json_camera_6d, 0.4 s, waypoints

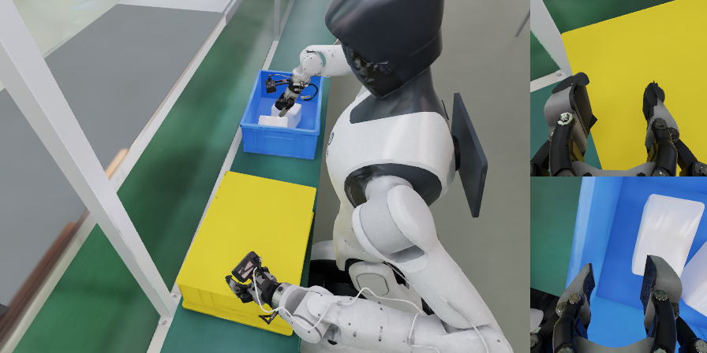R 65 -279 1383, -46 68 57, -10 -68 73, 50. L -74 265 869, -75 -17 64, 59 -59 54, 51. Camera 1042, 0 -67 -74
{"right": {"position": [0.065, -0.279, 1.383], "rotation": [-0.880, -0.279, -0.383, -0.103, -0.677, 0.729], "gripper": 0.050}, "left": {"position": [-0.074, 0.265, 0.869], "rotation": [-0.289, -0.787, -0.545, 0.594, -0.594, 0.543], "gripper": 0.051}}

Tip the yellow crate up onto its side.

{"right": {"position": [0.125, -0.187, 1.295], "rotation": [-0.632, -0.576, -0.517, -0.253, -0.478, 0.841], "gripper": 0.050}, "left": {"position": [-0.055, 0.367, 0.832], "rotation": [-0.453, -0.852, -0.261, 0.809, -0.516, 0.281], "gripper": 0.050}}
